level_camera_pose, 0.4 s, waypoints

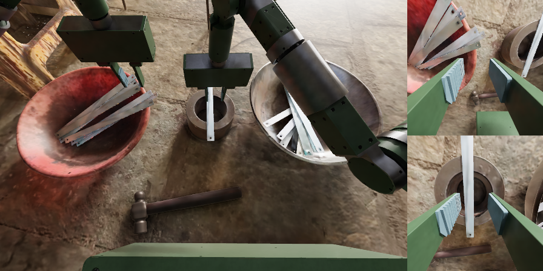R 31 439 338, 0 99 13, 100 0 1, 40. L -181 354 323, 0 100 2, 100 0 -1, 36. Camera 579, 0 90 43, 100 0 0
R508610335500599513600500501040 L455589331500600502600500499036

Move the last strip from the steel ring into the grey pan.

R505613335500599512600500501040
